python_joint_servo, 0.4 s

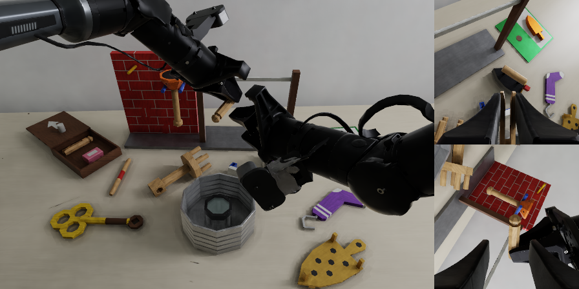R joints 27 101 -38 -13 -41 -103, 385 -59 187, 78 57 -26, -3 44 90, 38. L joints -28 127 -116 -31 52 21, 466 -41 200, 29 -59 -75, -65 -70 30, 14. Camera 5 -20 452, 78 1 -62, 0 -100 -2
right.servo_j([0.478, 1.770, -0.668, -0.235, -0.713, -1.797])
right.gripper.move(0.038)
left.servo_j([-0.493, 2.216, -2.024, -0.534, 0.914, 0.367])
left.gripper.move(0.014)

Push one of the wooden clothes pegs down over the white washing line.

right.servo_j([0.479, 1.776, -0.680, -0.242, -0.721, -1.796])
right.gripper.move(0.037)
left.servo_j([-0.492, 2.220, -2.040, -0.545, 0.903, 0.379])
left.gripper.move(0.000)
